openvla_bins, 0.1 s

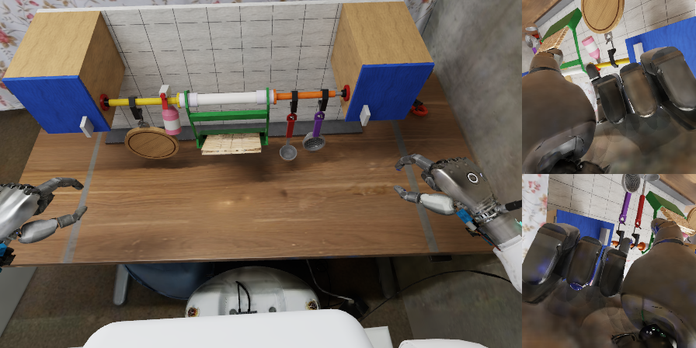R 302 8 716, -57 -7 82, -2 100 7, 35, tips -47 -143 241, -43 -185 240, -19 -147 138, 2 -149 134, 22 -156 126. L -380 50 691, 49 -14 86, -15 -99 -7, 34, tips -74 146 226, -72 190 227, -35 155 128, -17 158 123, 1 165 116. Camera 903, 0 -52 -85

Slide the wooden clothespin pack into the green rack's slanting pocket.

128 128 128 128 128 128 100 128 128 128 128 128 128 128 128 128 128 128 128 128 128 128 127 129 127 128 128 128 99 128 128 128 128 128 128 128 128 128 128 128 128 128 128 128
